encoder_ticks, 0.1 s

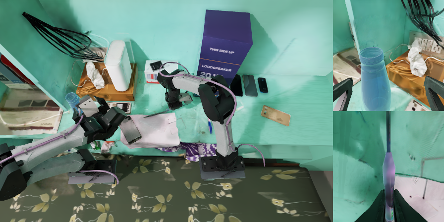R joints 36 120 86 -59 0 111, 306 -89 43, -4 -3 -100, -96 -26 5, 9. L joints -48 57 30 -38 -84 -65, 232 302 226, 77 63 -10, 63 -78 0, 89. Camera -156 -25 875, 47 -3 -88, -3 -100 1
2457,3414,3026,1380,2046,3307,9,1499,2693,2392,1615,1094,1312,89

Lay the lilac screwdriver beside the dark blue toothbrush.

2439,3325,2930,1416,2048,3130,4,1499,2693,2392,1615,1094,1312,89
